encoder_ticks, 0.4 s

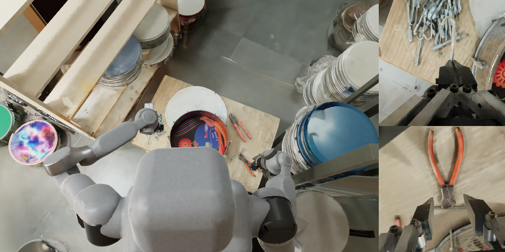R joints -88 73 44 104 138 35 65, 261 -313 68, 21 17 -96, -67 75 -2, 41. L joints 22 -50 42 -94 -118 33 -66, 420 167 118, 15 0 -99, 4 -100 1, 3. Camera -1 -15 1415, 33 1 -95, -2 -100 -2
1051,2879,2550,3233,3623,2446,2790,41,2295,1481,2522,976,708,2423,1295,3

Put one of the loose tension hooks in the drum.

1051,2879,2550,3233,3623,2446,2790,42,2229,1428,2604,983,688,2416,1290,0
